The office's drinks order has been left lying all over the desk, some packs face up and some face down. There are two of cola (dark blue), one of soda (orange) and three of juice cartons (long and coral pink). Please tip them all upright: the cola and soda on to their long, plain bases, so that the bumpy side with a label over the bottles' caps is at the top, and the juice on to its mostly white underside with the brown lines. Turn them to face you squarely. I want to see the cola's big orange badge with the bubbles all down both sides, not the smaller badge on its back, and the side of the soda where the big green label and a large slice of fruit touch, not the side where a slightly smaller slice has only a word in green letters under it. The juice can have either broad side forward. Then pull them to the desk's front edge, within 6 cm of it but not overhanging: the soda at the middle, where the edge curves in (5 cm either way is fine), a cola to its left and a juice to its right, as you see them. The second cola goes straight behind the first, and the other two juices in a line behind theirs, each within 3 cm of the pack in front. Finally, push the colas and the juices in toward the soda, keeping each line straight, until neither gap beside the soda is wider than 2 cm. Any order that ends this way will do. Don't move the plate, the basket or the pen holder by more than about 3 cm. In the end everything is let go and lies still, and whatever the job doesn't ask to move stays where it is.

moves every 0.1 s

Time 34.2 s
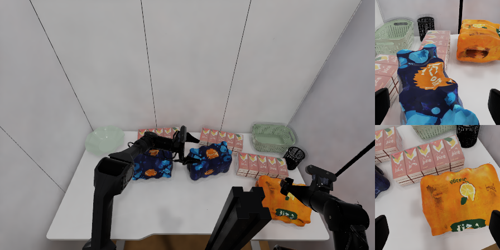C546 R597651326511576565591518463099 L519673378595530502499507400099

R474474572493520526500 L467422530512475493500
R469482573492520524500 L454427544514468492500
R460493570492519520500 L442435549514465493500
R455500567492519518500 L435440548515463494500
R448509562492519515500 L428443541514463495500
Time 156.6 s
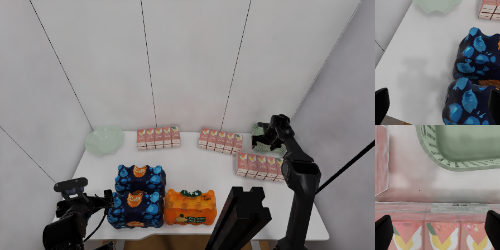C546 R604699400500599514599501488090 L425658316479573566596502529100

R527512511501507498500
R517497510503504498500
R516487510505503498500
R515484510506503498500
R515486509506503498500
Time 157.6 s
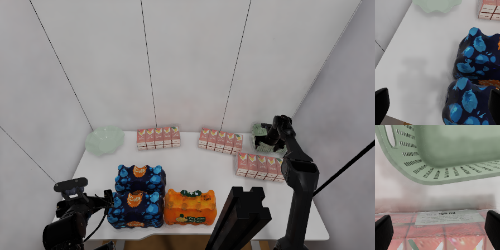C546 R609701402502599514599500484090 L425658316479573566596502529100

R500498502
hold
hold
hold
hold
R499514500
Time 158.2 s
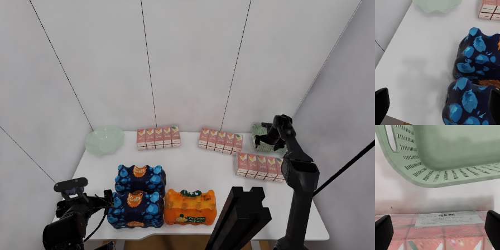C546 R609700403502599515599500484090 L425658316479573566596502529100

R499527501498500500500
R499534501496500500500
R499538500495500501500
R498531495495500501500
R497522491
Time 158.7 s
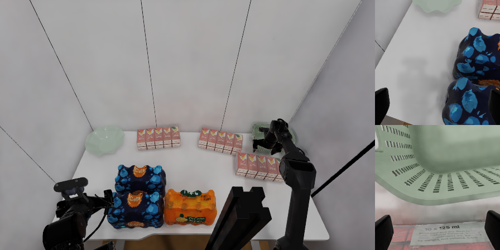C546 R609711403502599512599500483090 L425658316479573566596502529100

R496517477496502500500
R495515466495503501500
R495510468495504501500
R494510461491505501500
R492513450486506503500
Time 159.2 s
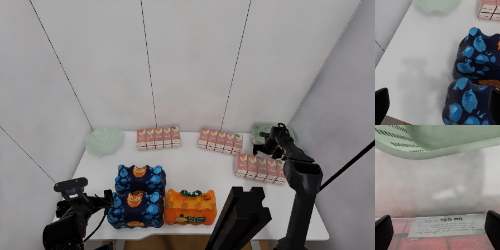C546 R608712395502599513598500478090 L425658316479573566596502529100

R492515449485506503500
R490516445483507504500
R488516442482508504500
R490516451483506504500
R488516447482506504500
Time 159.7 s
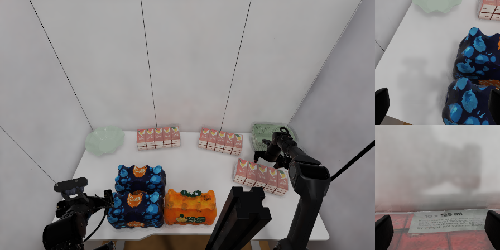C546 R606712382501600505595501468090 L425658316479573566596502529100

R486515442481507505500
R487514449483505505500
R485513447482506506500
R483514442480506507500
R484512449482505506500
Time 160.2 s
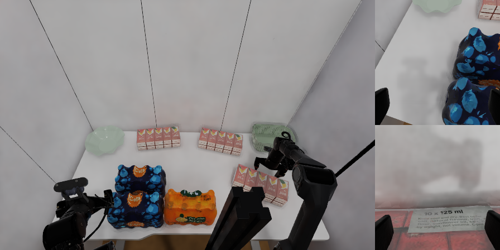C546 R604713369497600496591501459090 L425658316479573566596502529100

R483510450482505506500
R483509450483505506500
R484507455485505505500
R485507459487504504500
R488507469488502503500
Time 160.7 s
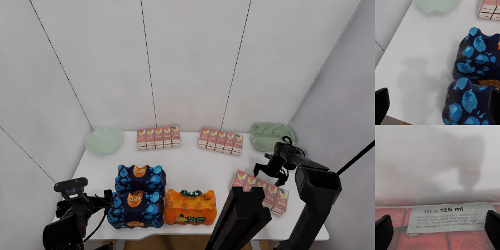C546 R600714359493599488588501452090 L425658316479573566596502529100

R490506476490500503500
R495505487491499503500
R498504493491499503500
R499503497491499503500
R499503499493499503500
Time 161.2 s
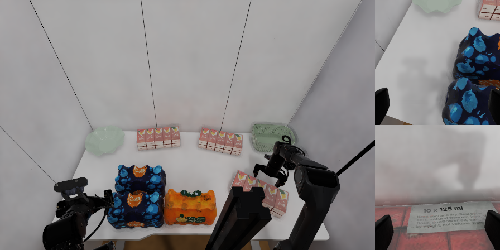C546 R600714359492598483588499452090 L425658316479573566596502529100

R501495502495499502500
R503488504496499502500
R502490501496499502500
R500496497496499502500
R498501495496499501500
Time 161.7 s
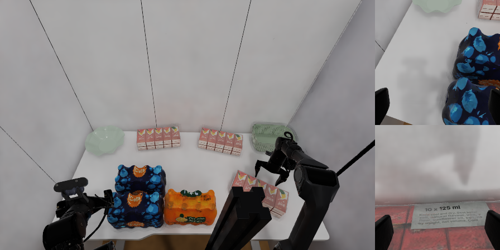C546 R601710361491598483588500452090 L425658316479573566596502529100

R498502495496499501500
R498502495496500501500
R497502495496500501500
R498502496497500501500
R499502498
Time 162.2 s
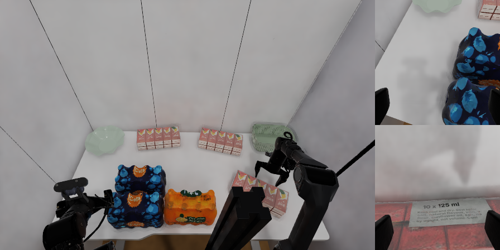C546 R601711360490597480588499453090 L425658316479573566596502529100

hold
hold
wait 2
R501482501505501500500
R503465503509502499500
R515458489509519500469
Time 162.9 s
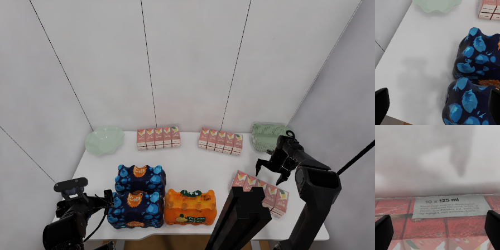C546 R601707361490598483588500452090 L425658316479573566596502529100

R527461474506536502469
R532475461501548505484
R531485457498552507500
R525492456496552509500
R520495457496552509500
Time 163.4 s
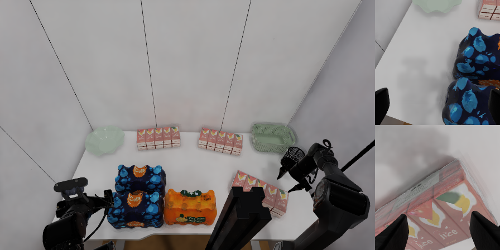C546 R614695346477597497539506408060 L425658316479573566596502529100

R515497459496552510500
R513498461496552510500
R510501464496551510500
R508505466497551510500
R505516476498539507500
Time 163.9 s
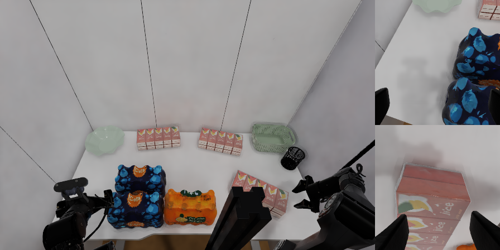C546 R619695330466593511468500405060 L425658316479573566596502529100

R503525485499526504500
R502520494500513501500
R501511498500506500500
R501505499
R500504499
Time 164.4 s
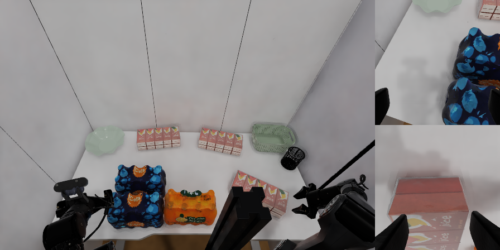C546 R619700328466593516454499411060 L425658316479573566596502529100

R500504498
R500504499
R500504499
R500502499
hold
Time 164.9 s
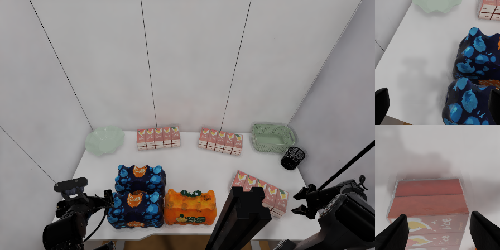C546 R619701328466593516453499412060 L425658316479573566596502529100

hold
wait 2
R500513501
R500527502
R500534502
R500534503
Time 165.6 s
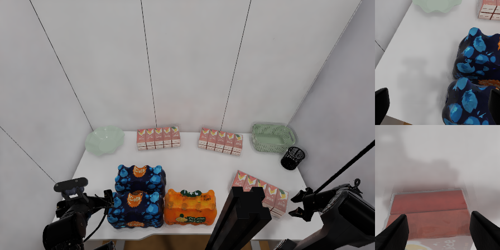C546 R619709328466593516451497413060 L425658316479573566596502529100

R496524505
R492515506
R479506510502499500500
R468502513502500501500
R460499516502501502500
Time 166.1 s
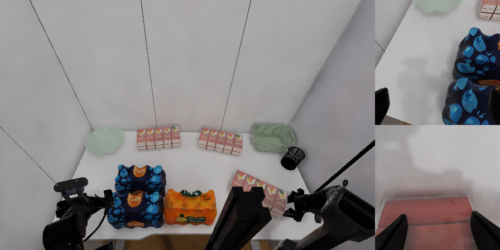C546 R613715330467593517451499413060 L425658316479573566596502529100

R457496518502502503500
R462496515502502505500
R462496515502502505500
R460496517502502505500
R455496520502503505500
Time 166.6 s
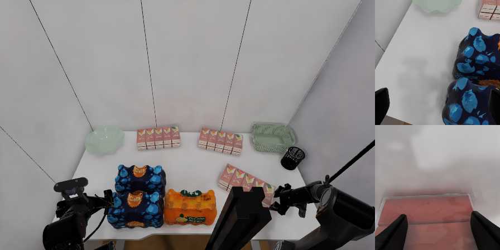C546 R600715337465591521447499415060 L425658316479573566596502529100

R453496521502503505500
R453495522503504505500
R454495523503504505500
R468495516502502504500
R468495517502502503500
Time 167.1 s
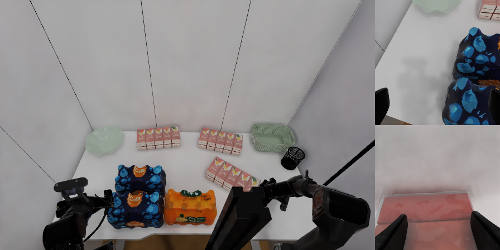C546 R584714345462589525443499418060 L425658316479573566596502529100

R466495519502502503500
R471496517502501502500
R468495520502502503500
R465495524502502503500
R472494520502501502500
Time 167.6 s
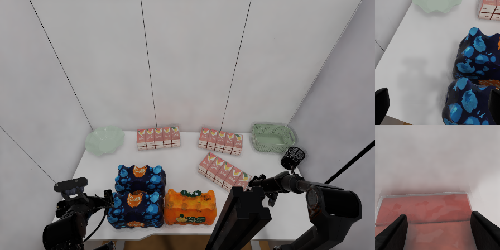C546 R574714351462589527440499420060 L425658316479573566596502529100

R469493522502502502500
R466493525502502502500
R472494522502501502500
R469493524503502502500
R466493527503502501500
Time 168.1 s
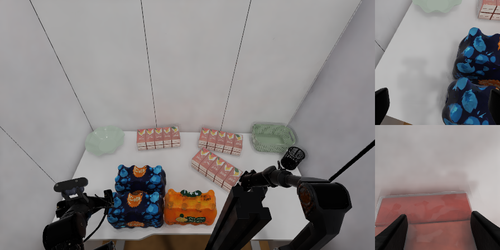C546 R565714356462588528437498422060 L425658316479573566596502529100

R471493523503502501500
R469491526503502501500
R467491528503501500500
R472491524
R473491524503501500500
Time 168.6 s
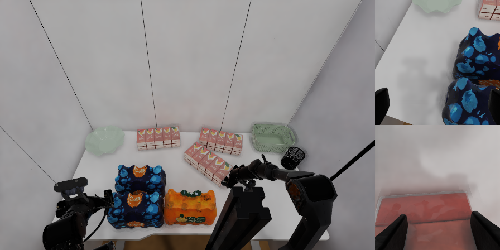C546 R553714365463588529433496426060 L425658316479573566596502529100

R474491524503501500500
R479491520503500500500
R482491518504500500500
R484492516504500500500
R487492513504499500500
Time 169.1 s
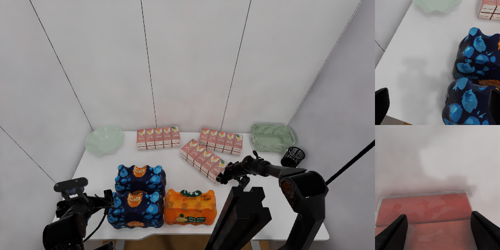C546 R548714369464589529432496427060 L425658316479573566596502529100

R490492511504499500500
R496495505504499500500
R500496501505498501500
R502498499504498500500
R504490496504498500500
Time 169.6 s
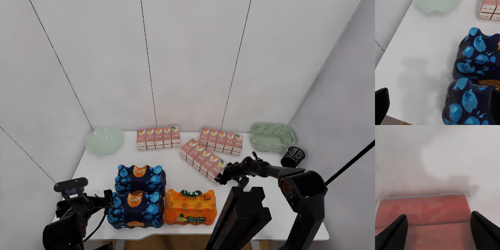C546 R547715368464588530432497427060 L425658316479573566596502529100

R506480495503499500500
R505482497
R503488499
R500495497
R499496497
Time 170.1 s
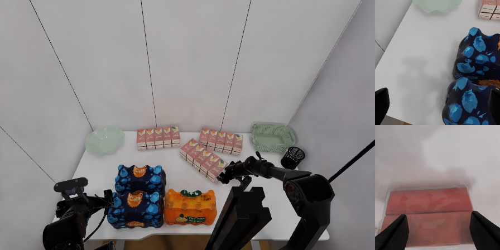C546 R549711368464587533431499428060 L425658316479573566596502529100

R499496497
R499496498
R499497498
R499498499
hold
